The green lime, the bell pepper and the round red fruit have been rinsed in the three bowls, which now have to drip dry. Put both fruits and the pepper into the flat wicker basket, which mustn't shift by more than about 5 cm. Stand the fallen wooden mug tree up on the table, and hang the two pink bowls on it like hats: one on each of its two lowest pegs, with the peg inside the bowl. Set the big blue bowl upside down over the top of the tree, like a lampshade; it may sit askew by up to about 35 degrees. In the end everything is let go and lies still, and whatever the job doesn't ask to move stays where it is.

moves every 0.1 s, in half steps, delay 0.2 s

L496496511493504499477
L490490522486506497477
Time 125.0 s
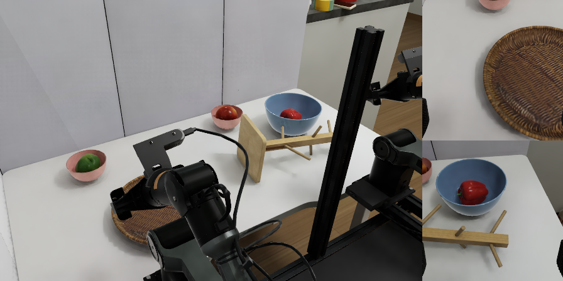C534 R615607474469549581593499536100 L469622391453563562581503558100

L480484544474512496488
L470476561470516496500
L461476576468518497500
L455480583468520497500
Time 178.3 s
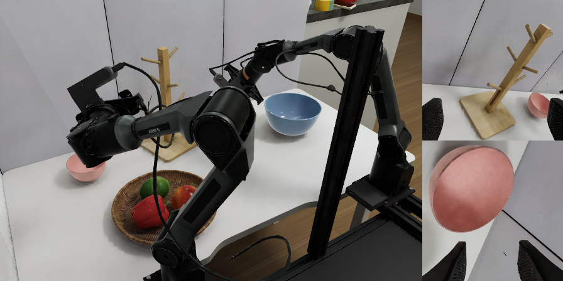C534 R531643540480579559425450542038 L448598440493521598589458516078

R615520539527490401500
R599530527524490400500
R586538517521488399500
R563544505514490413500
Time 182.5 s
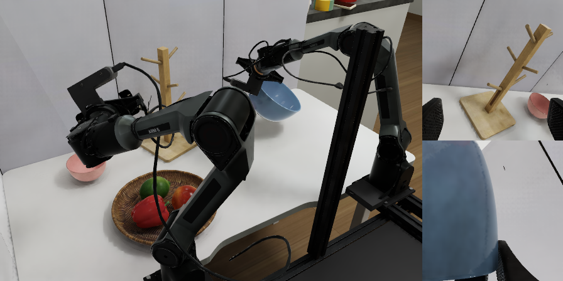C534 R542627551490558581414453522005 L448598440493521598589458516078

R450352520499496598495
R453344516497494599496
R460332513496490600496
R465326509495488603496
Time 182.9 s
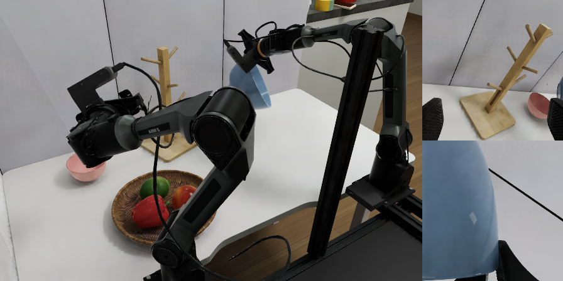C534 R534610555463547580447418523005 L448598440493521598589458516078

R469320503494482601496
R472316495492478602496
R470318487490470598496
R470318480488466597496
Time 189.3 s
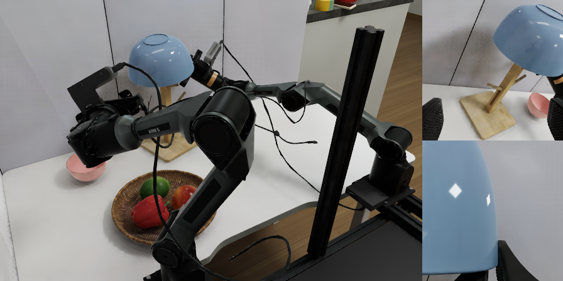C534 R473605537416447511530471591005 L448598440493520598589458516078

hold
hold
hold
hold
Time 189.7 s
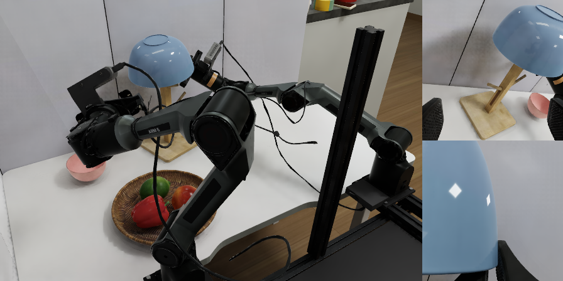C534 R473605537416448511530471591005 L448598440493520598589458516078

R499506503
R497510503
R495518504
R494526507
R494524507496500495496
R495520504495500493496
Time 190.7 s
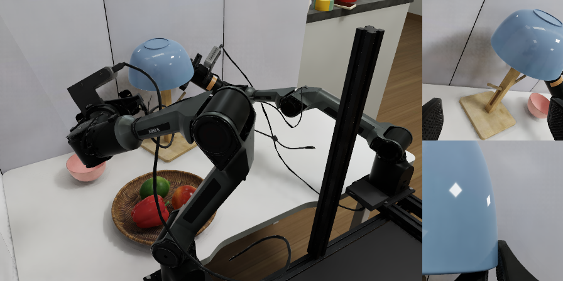C534 R472608537417446511530472591005 L448598440493520598589458516078

R495510504499502494521
R497510503
R497510503
R497508503
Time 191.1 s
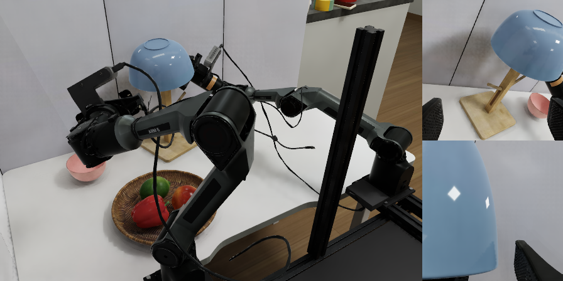C534 R472608537416446511530473591033 L448598440493520598589458516078

R497506503
R502508504
R505508507
R515518515
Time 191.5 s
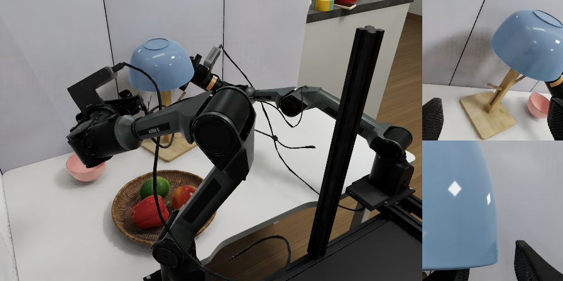C534 R472609537415448512530472591033 L448598440493520598589458516078

R526526526
R539540535504500498500
R548554545505500496500
R543560543509504485500
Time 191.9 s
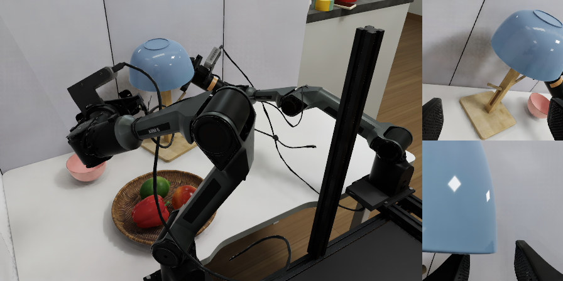C534 R474610539415448511530471591033 L448598440493520598589458516078

R536560537513506475500
R528552529522510464500
R522532521530512459500
R520528520537518449500
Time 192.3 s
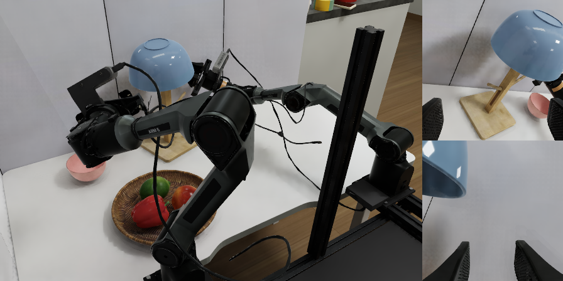C534 R481622547408462512528459587033 L448598440493520598589458516078

R520536526538522442500
R526548530541528434500
R531556532544530431500
R539560529547530427500
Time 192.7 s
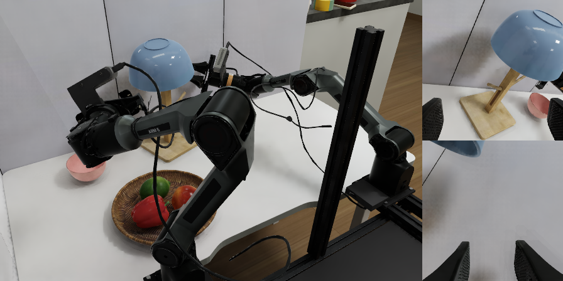C534 R484626549402487515520437575033 L448598440493520598589458516078

R543558525549530426500
R552556519549526426500
R555554511548524425500
R560552502545520424500
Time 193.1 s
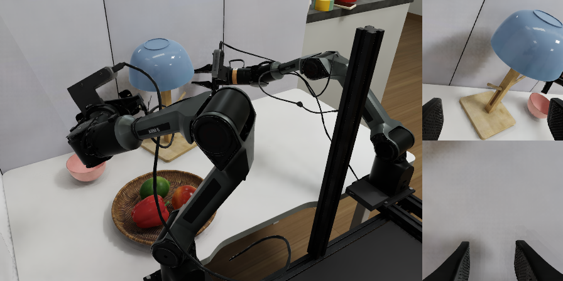C534 R492635554408522532498415552033 L448598440493520598589458516078

R566550497545518424500
R578546494543516423500
R586542493541514419500
R596538491537514419500
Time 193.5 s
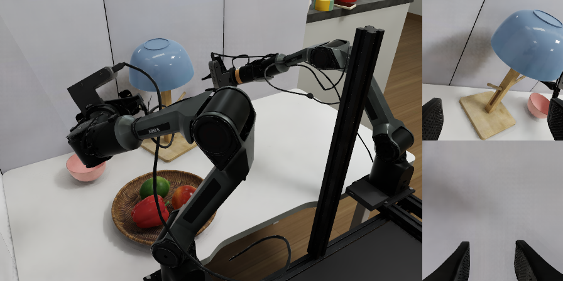C534 R505643553431551552458414529033 L448598440493520598589458516078

R600534489536512417500
R602534484535508415500
R603534481532506414500
R594538481530502413500
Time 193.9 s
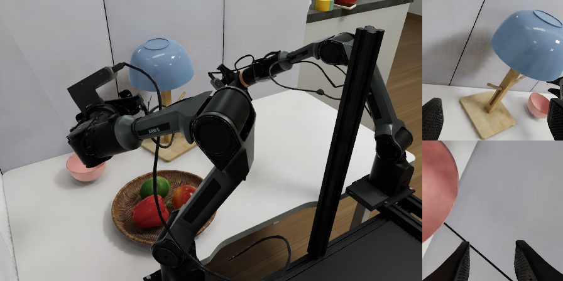C534 R520648552458563565427434518033 L448598440493520598589458516078

R585540480528500414500
R563538485523498427500
R545538487516496441500
R523534492507496466500
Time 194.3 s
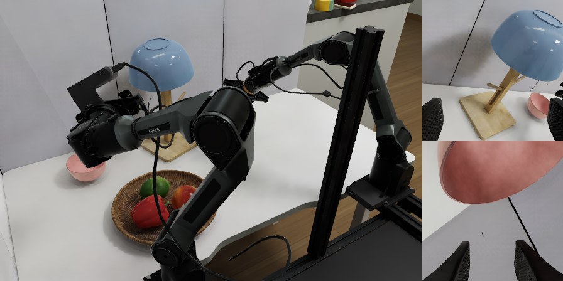C534 R534652548487565575405471509033 L448598440493520598589458516078

R509526496502498484500
R502518499
R502514499
R502514499
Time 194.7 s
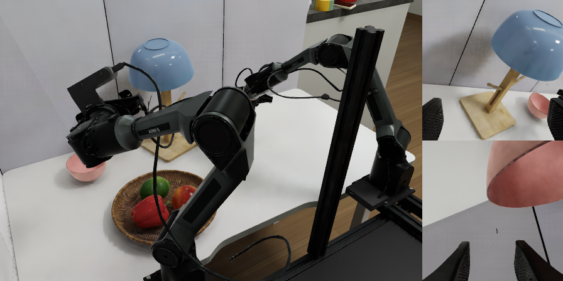C534 R536654547494564577402483506033 L448598440493520598589458516078

R502514499
R502514499
R500510500
R500506500
hold
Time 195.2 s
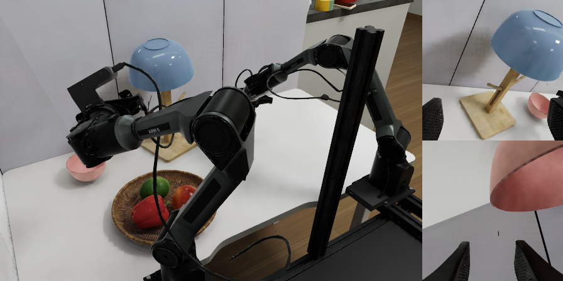C534 R537656547495564577401484507033 L448598440493520598589458516078

hold
hold
R494516501
R492532501
R489552500
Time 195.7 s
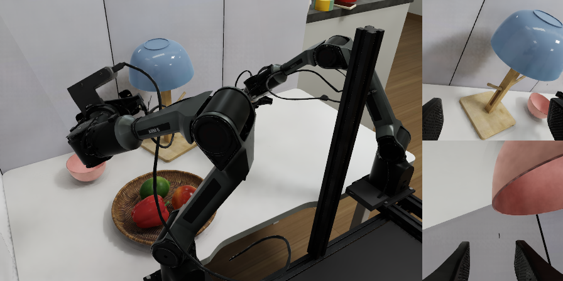C534 R536656547495564577401485506033 L448598440493520598589458516078

R487562501
R487550501
R489532500
R494512501
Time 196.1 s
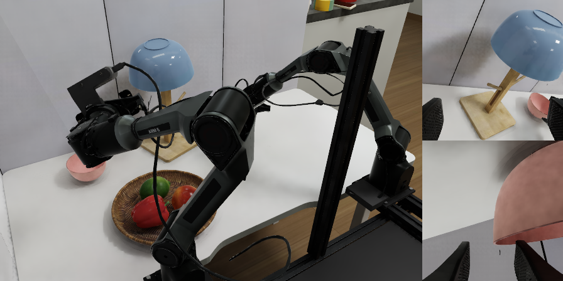C534 R535666547496564577401486507033 L448598440493520598589458516078

R496502500
R496498500500498504466
R496498500500500504466
R497500499497500503481
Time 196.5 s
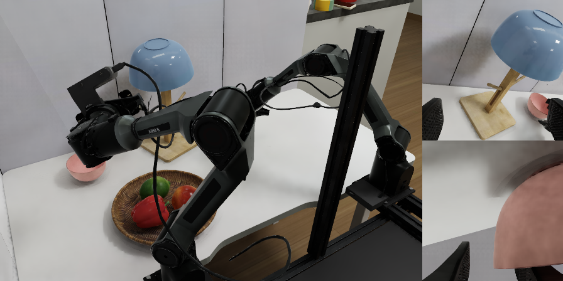C534 R535667548496563577401486506019 L448598440493520598589458516078

R498500496
R499484498
R499470498
R491442480494502511496
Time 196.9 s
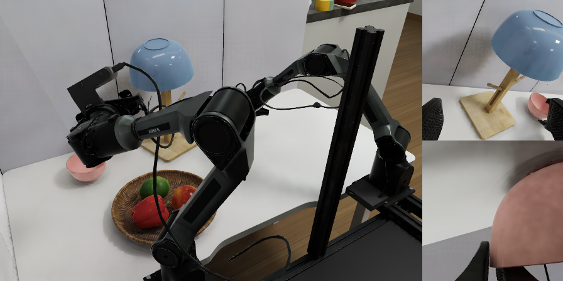C534 R535667548495564577401485506004 L448598440493520598589458516078

R482416464492504521496
R458410418482506538496
R437420381474504551496
R417448349465502555496
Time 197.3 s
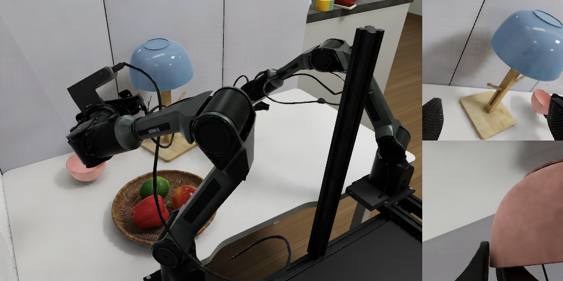C534 R532656543491566574403476509004 L448598440493520598589458516078

R407468336460500554496
R399484334457498551496
R397492340455496548496
R393494346454498549496
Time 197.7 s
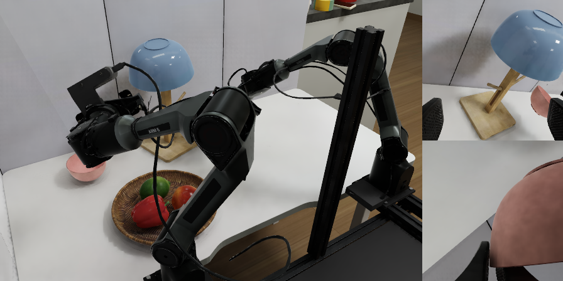C534 R517650518471574561414452517004 L448598440493520598589458516078

R389492350450498550496
R376486356443500555496
R369488361439500559496
R366488373433504562496
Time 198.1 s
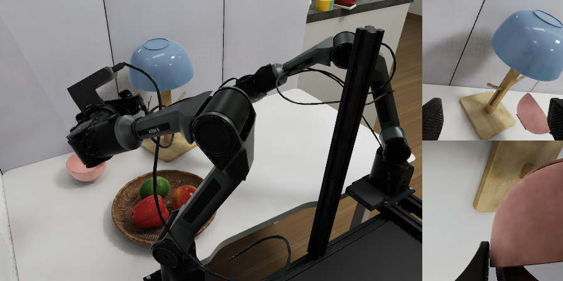C534 R499649493450576541428437530004 L448598440493520598589458516078

R366484382431506563496
R368480403429510563496
R371478414428512566496
R378480435428512566496
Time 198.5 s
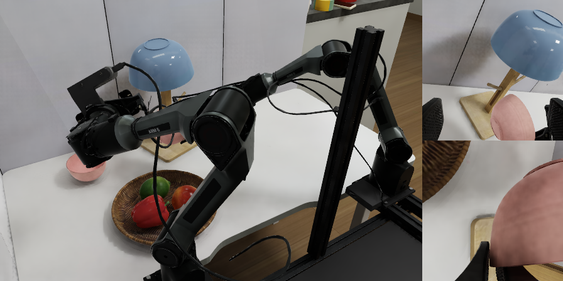C534 R478649473427566517452433556004 L448598440493520598589458516078

R383484451428512566496
R396488476436510563496
R407490492444508562496
R428490514456506554496
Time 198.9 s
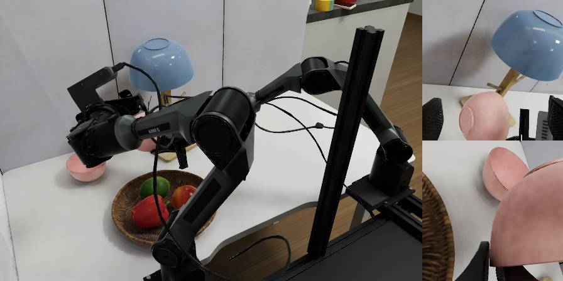C534 R458651464409542502478447582004 L448598440493520598589458516078

R444486536468506547496
R462482549482504538496
R474476560490506533496
R483480560496504526496
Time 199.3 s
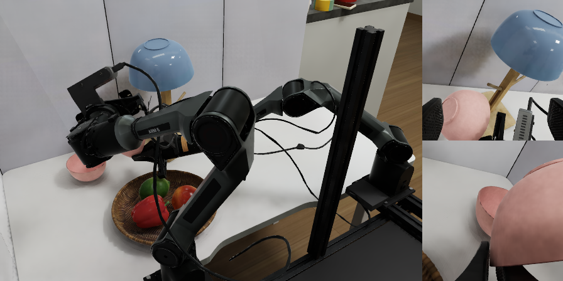C534 R448652466402518499492462592004 L448598440493520598589458516078

R485480561500504524496
R489474559501504523496
R492472558503504523496
R505478557504504520496
